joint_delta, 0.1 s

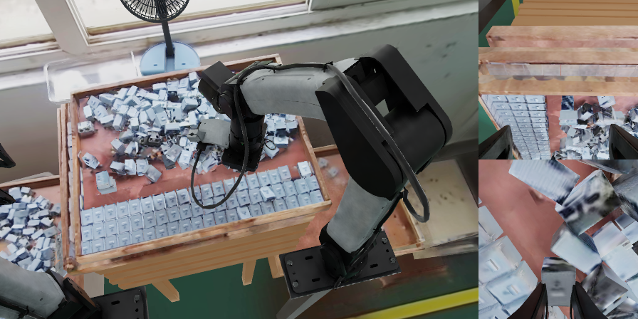R joints 28 95 52 -47 -2 -35, 233 -101 33, 0 3 -100, 89 -46 -2, 19. L joints 31 94 74 -81 17 -59, 235 313 138, 0 -35 -94, 100 2 -1, 68. Camera -116 -6 737, 45 -11 -88, -22 -97 1

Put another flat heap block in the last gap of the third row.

R486444533423499514487 L500500500500500500501
